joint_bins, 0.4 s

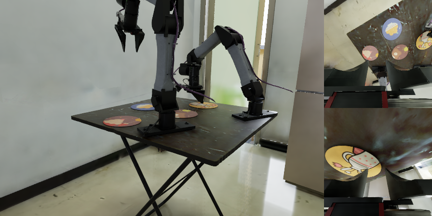R joints 13 120 85 -58 0 -55, 356 -178 16, -4 -1 -100, 93 -37 -3, 56. L joints 11 87 110 -88 5 9, 275 271 302, 44 -1 -90, 0 -100 1, 56. Camera -736 627 289, 87 -44 -23, -45 -89 1

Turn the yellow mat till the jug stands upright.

128 140 121 134 123 127 151 128 128 128 128 128 128 165
